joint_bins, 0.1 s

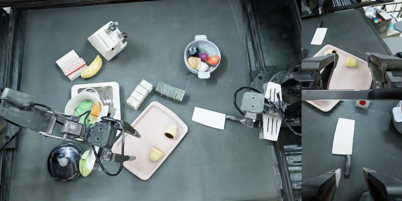R joints 55 -37 69 -32 59 86, -59 -318 71, 21 40 -89, 96 -25 11, 38. L joints -16 1 38 -1 -8 1, -137 9 153, -25 -83 -50, -96 29 -1, 48. Camera -213 -29 798, 29 -2 -96, -8 -100 -1

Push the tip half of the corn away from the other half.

130 125 125 129 133 127 153 128 128 128 128 128 128 191
